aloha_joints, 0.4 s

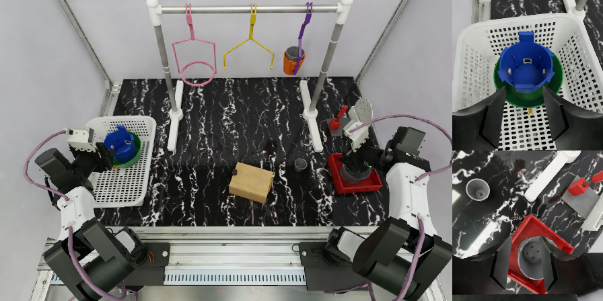R joints -30 67 48 -39 -42 -66, 280 -361 141, 68 39 -63, 64 -72 25, 39. L joints 41 62 30 5 44 20, 300 427 148, 94 -10 -33, -11 -99 -1, 50. Camera -119 10 850, 51 2 -86, 0 -100 -2
[0.714, 1.089, 0.522, 0.088, 0.766, 0.355, 0.58, -0.530, 1.168, 0.829, -0.684, -0.733, -1.151, 0.46]

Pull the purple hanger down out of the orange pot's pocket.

[0.713, 1.091, 0.534, 0.083, 0.776, 0.350, 0.59, -0.371, 1.141, 0.903, -0.455, -0.622, -0.762, 0.47]
